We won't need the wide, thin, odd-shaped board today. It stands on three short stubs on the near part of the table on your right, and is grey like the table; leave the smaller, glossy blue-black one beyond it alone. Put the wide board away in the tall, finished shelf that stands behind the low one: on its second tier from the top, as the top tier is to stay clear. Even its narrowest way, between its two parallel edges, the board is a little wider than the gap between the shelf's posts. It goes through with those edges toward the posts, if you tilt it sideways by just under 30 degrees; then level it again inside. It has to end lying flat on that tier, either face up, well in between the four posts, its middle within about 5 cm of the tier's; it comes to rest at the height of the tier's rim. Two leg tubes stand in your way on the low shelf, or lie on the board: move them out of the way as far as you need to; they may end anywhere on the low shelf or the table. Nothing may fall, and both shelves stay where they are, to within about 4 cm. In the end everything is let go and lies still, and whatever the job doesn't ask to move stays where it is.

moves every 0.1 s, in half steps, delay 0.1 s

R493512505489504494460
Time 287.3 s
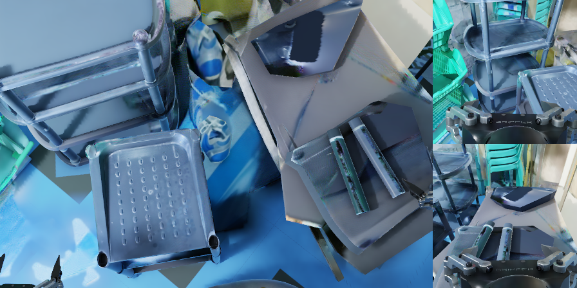C572 R603768325454560565582501557104e617724189 L411765281500558582600502498103e458728142

R486526510478508486460
R475524514477506484462
R473522513479506484481e566444538
R477520512480506486492e610360553
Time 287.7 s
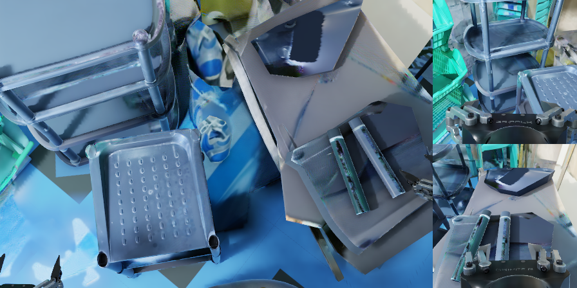C572 R601773328464573558586502551061e623720194 L411765281500558582600502498103e458728142

R480528498480502486500
R487532492480502486500
R491518494489502494500e542422546
R494512497491500494500
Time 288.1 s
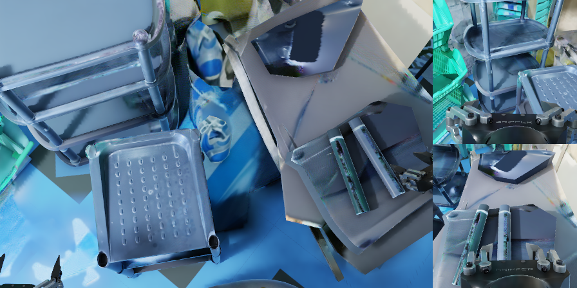C572 R598777329472582551588501548057e640697205 L411765281500558582600502498103e458728142

R498512498491502494500
R495508503493502495500
R494510501491502494500e521448551
R494512501491502494500e521448555
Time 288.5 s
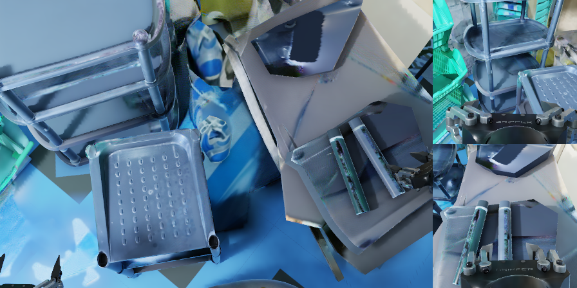C572 R597779330476585546589501546057e644688213 L411765281500558582600502498103e458728142

R494510501493500495500
R498508498495500495500
Re504486513
hold
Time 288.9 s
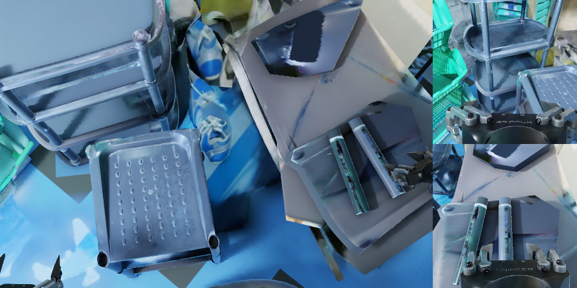C572 R596781330479588542589500545057e647682220 L411765281500558582600502498103e458728142

hold
hold
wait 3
R492526513
R485552526
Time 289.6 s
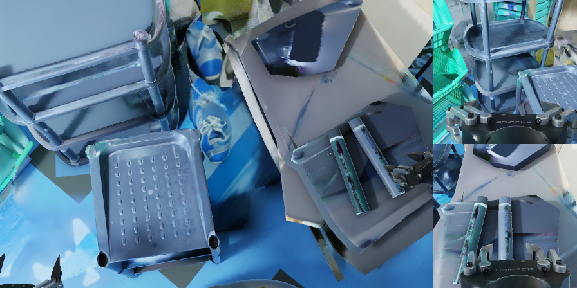C572 R596782331479588543589499545057e647681223 L411765281500558582600502498103e458728142

R488550520
R494550521e505478574
R491558529e502476590
R494558519
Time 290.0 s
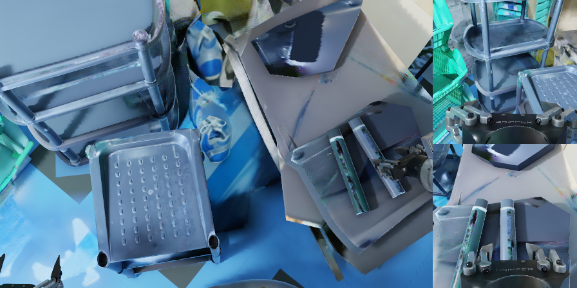C572 R592791336478588543589500545057e649679236 L411765281500558582600502498103e458728142

R499550514
R503528507498500500466
R506512499498500500466
R506504499500500500476
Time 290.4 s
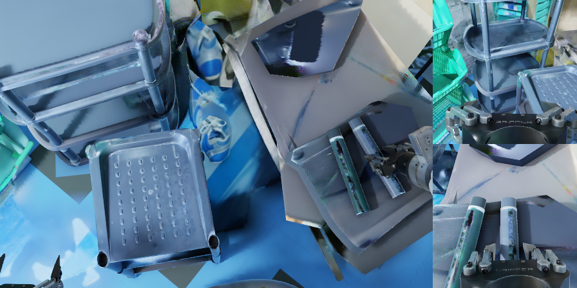C572 R590799339479588542589500546040e648677248 L411765281500558582600502498103e458728142

R504502499500500500491
R505502497500500500491
R505502497500502500491
R502480498
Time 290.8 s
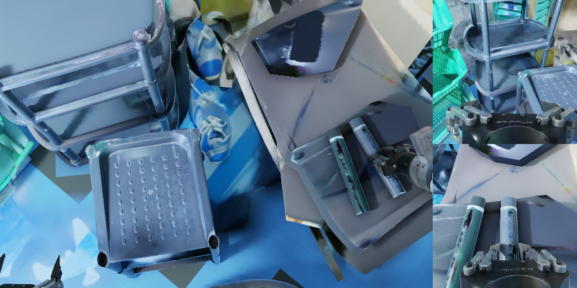C572 R591799339478588543589500546032e648677247 L411765281500558582600502498103e458728142

R502458498
R495440505
R492436509
R493460507
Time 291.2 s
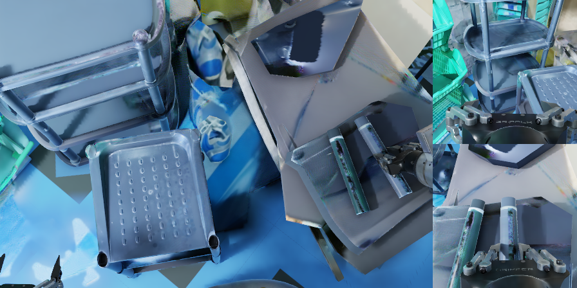C572 R592792338479589542589500545032e649678241 L411765281500558582600502498103e458728142

R495484507e500494500
R495496503e501492506
R496498501
hold
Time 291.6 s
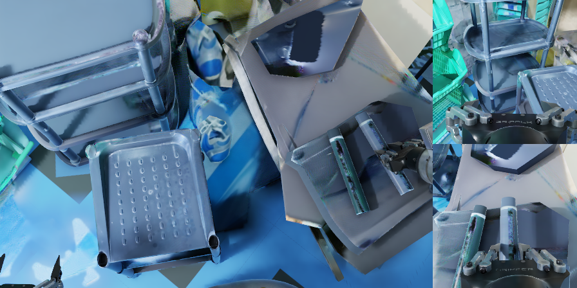C572 R592788339479588542589500545032e649678239 L411765281500558582600502498103e458728142

R498496502
R498496502
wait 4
R500500520500516500490
R501500541500532500490
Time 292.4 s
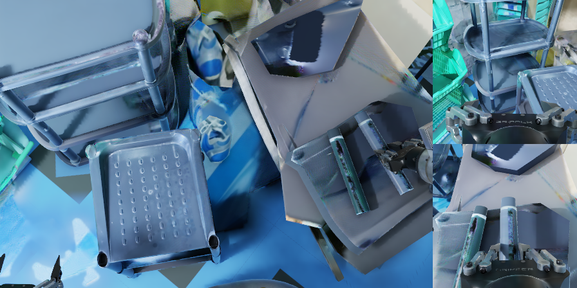C572 R592788340480588543591500542032e649678240 L411765281500558582600502498103e458728142

R495500548500534500490
R498500546500536500490
R500502547500536498490
R500502547498536498490
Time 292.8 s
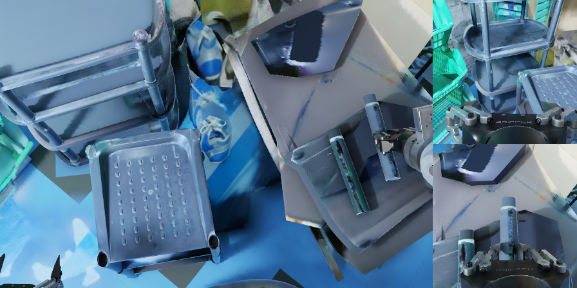C572 R591788349492588547599500516032e647677252 L411765281500558582600502498103e458728142

R502502547498536500490
R503500549500536498490
R503500549500536498490
R499500549500536500490
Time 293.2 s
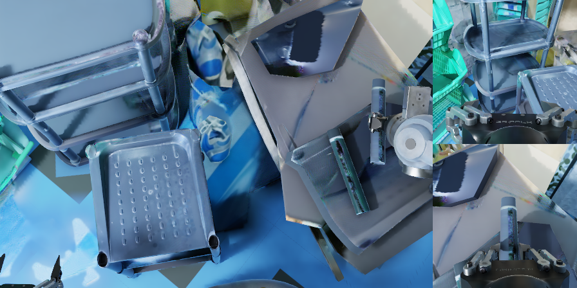C572 R591788359505588547599500488032e643675268 L411765281500558582600502498103e458728142

R506500548500536498490
R505500550500536498490
R503502549500538498490
R505502550500538498490
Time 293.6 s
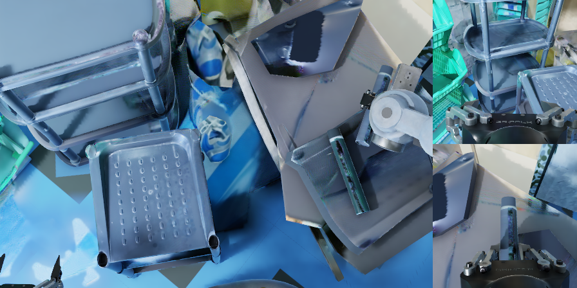C572 R591788368518588543592500461032e635674283 L411765281500558582600502498103e458728142

R503502549500536500490
R505500552500538498490
R505500552500538498490
R503500551502538500490e455530547
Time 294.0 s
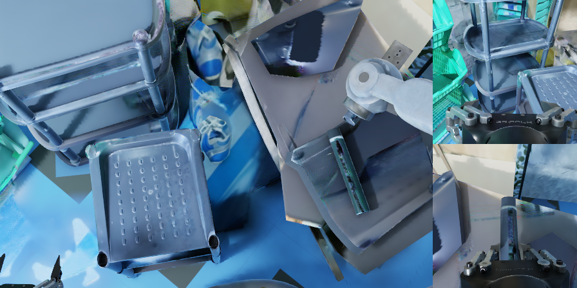C572 R591788378529588536578500437032e626676296 L411765281500558582600502498103e458728142

R510516548502538498490e454542542
R504534545500536500490
R503556527498522500490
R510564514500510498490
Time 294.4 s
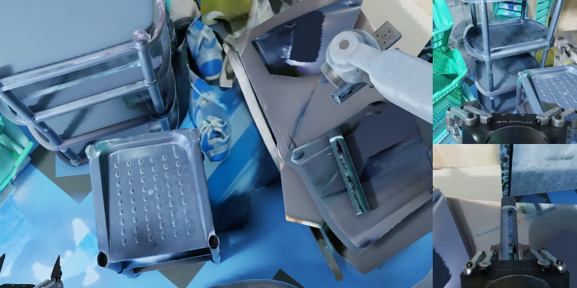C572 R590792387537588529561500420032e616682305 L411765281500558582600502498103e458728142

R513564498e487546506
R507554497e490542500
R500546498
R500538500
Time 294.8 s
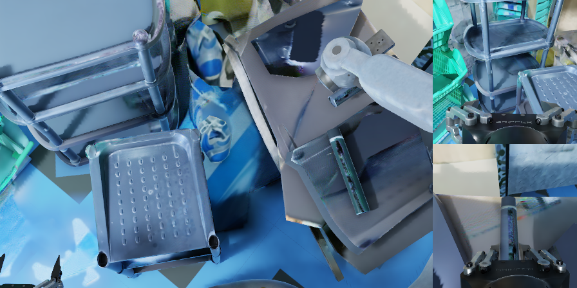C572 R592804388539588528558500419032e612689307 L411765281500558582600502498103e458728142

R502530500
R502520498
R500516498
R500516500
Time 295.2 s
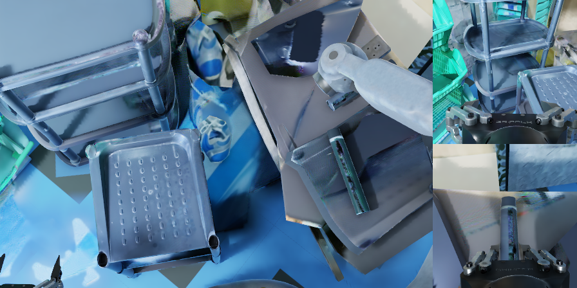C572 R592809388539588528558500419032e610692308 L411765281500558582600502498103e458728142

R500516500
R500514500
R500514500
R500514500
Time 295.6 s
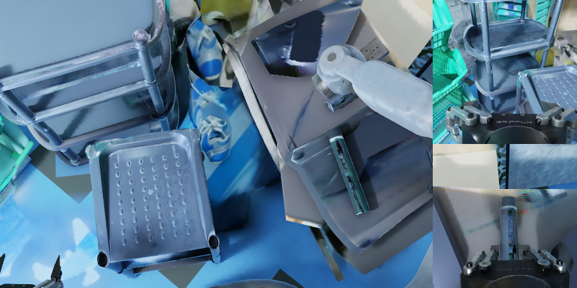C572 R592811388539588528558500419032e609694308 L411765281500558582600502498103e458728142

R500512498
R500508498
R500504500
hold
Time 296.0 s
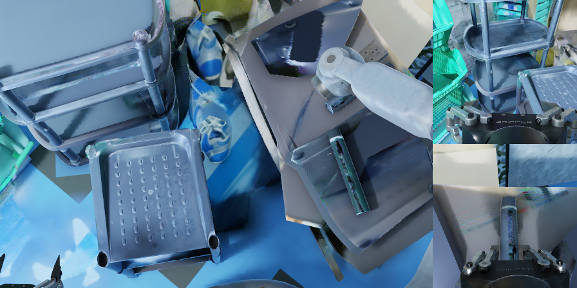C572 R592813388539588528558500419032e609695309 L411765281500558582600502498103e458728142

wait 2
R498502500500500502514
R500502500500500500514
R502500498500500500510
R502500498
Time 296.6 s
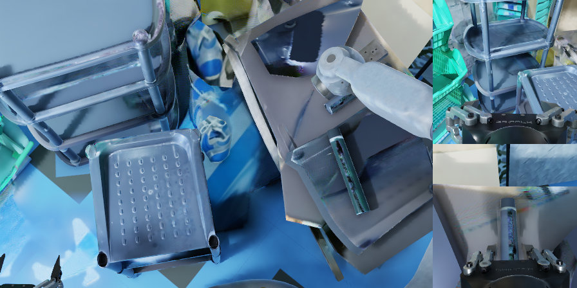C572 R591813388539588528558500419042e609695309 L411765281500558582600502498103e458728142

hold
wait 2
R498456500
R500410500
R495384507
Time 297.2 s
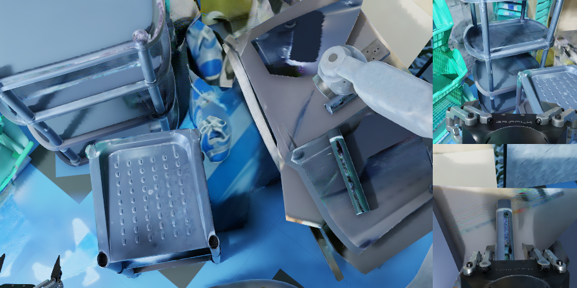C572 R592808386539588526557499418043e611692307 L411765281500558582600502498103e458728142

R490386500502496500500
R485410473500480500512
R480432452502468502512
R480468429500464502508
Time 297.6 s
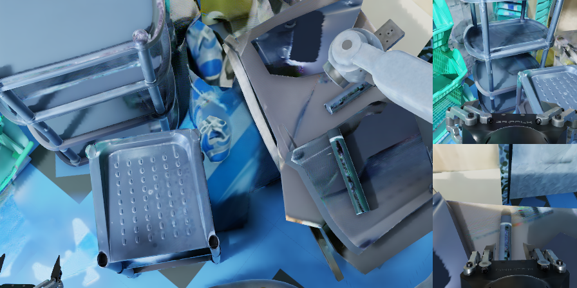C572 R592787384537588531564500423050e620682302 L411765281500558582600502498103e458728142

R475486426500464502500
R480496452498478500500
R482496454500478500500
R481490446502468500500
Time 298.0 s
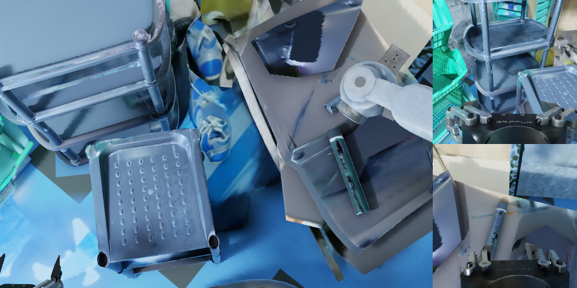C572 R589785372530588537579500438054e630679292 L411765281500558582600502498103e458728142

R489498451498478502500
R482496454498478502500
R481490446502468500500
R490498453500478500500
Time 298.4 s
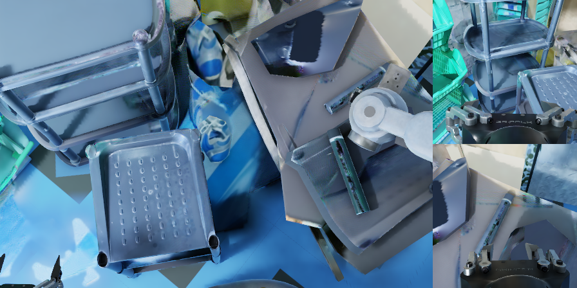C572 R586783362522588542589500455054e636677283 L411765281500558582600502498103e458728142

R485498450498478502500
R481490446500468502500
R490496453500480502500
R484496454500480500500
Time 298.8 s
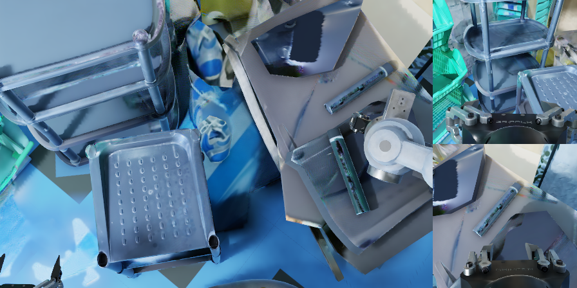C572 R585783352514588545596500471054e642677271 L411765281500558582600502498103e458728142

R482492444500468500500
R488498453498480502500
R488496453500480502500
R482494440502468500500
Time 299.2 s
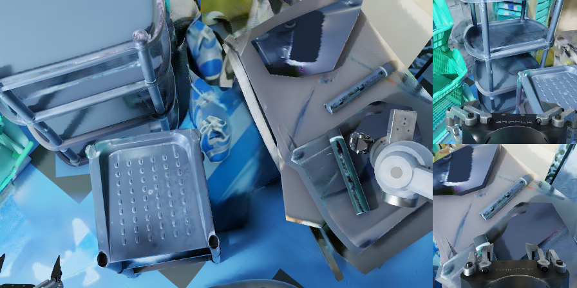C572 R582782343506588547599500488054e645676261 L411765281500558582600502498103e458728142

R491500450498480500500
R487498457498482502500
R487494457500478500500
R492498452500480500500
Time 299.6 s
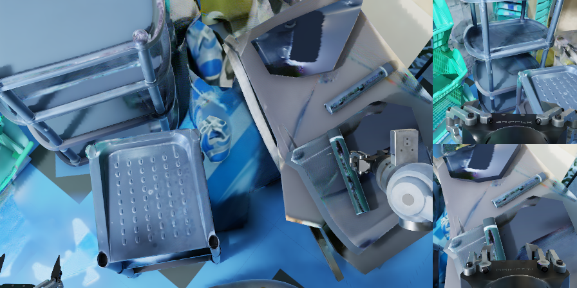C572 R580781333498588548600499506054e648676249 L411765281500558582600502498103e458728142

R491500472500488502500
R496500477498492500500
R492498478500488500500
R494498477500488500500
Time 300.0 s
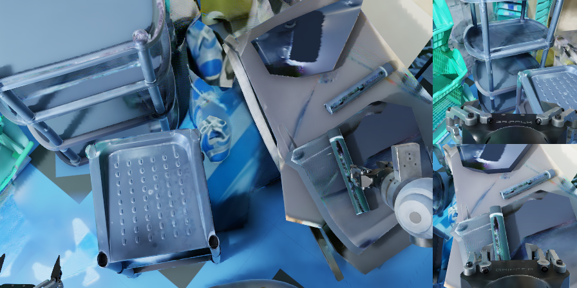C572 R579781327493588547599500516054e649675241 L411765281500558582600502498103e458728142

R498498479500490500500
R497498485500494500500e500506476
R496498487500494500500
R494496491500494500500
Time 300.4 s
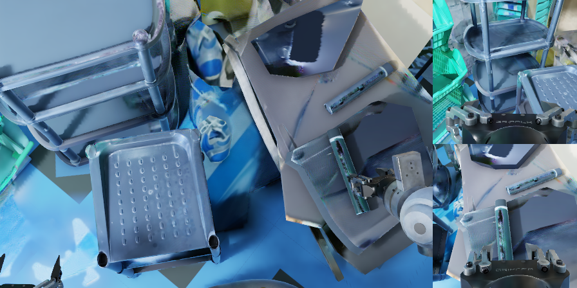C572 R578781323490588546598499522054e649675235 L411765281500558582600502498103e458728142

R496498491500494500500
R496498491500494502500
R499498492
hold
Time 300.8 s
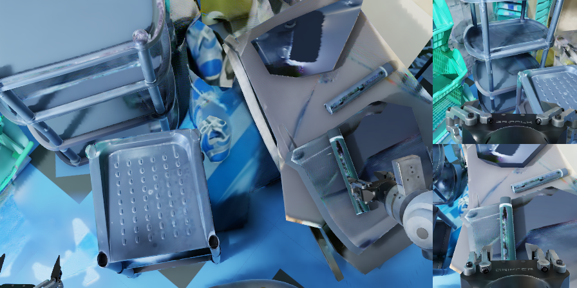C572 R577780321488588545597500526054e649675233 L411765281500558582600502498103e458728142

hold
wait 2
R495526515
R491552529
R498552524
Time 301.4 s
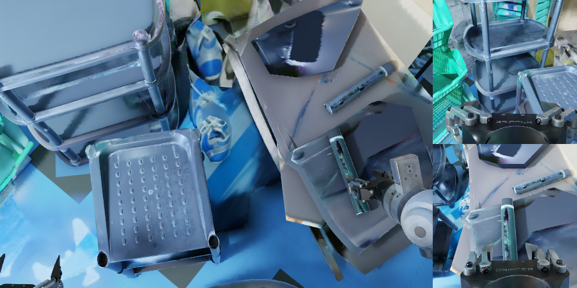C572 R575783323487588546596501526054e649675237 L411765281500558582600502498103e458728142

R502554523
R497562530
R501542518
R506532513
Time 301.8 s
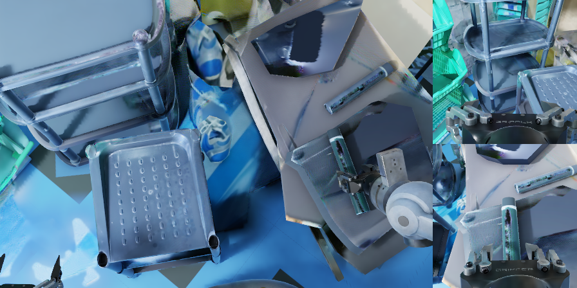C572 R574793328487588546596501527054e647676253 L411765281500558582600502498103e458728142

R501536516
R500526510500500498468
R506510503500500498468
R502502500500500498478
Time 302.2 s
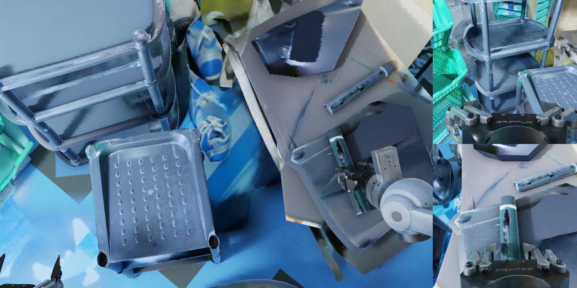C572 R574798331487588546596500526039e646677260 L411765281500558582600502498103e458728142

R502502500500500500491
R500502500500500500491
R502502500500500500491
R502478500
